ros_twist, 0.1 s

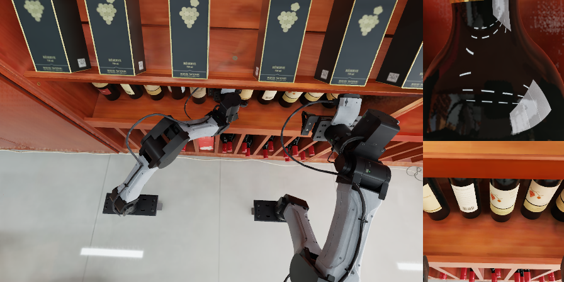R 277 -338 305, 84 3 -55, 3 -100 -1, 98. L 510 -45 161, 98 18 -1, 18 -98 -1, 89. Camera -10 -14 837, 33 0 -94, 5 -100 1

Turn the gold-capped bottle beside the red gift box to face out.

right_twist: {linear: {x: 0.000, y: 0.000, z: 0.000}, angular: {x: 0.00, y: 0.00, z: 0.00}}
right_gripper: {position: 0.098}
left_twist: {linear: {x: -0.006, y: 0.000, z: -0.002}, angular: {x: 0.00, y: 0.00, z: 0.00}}
left_gripper: {position: 0.088}
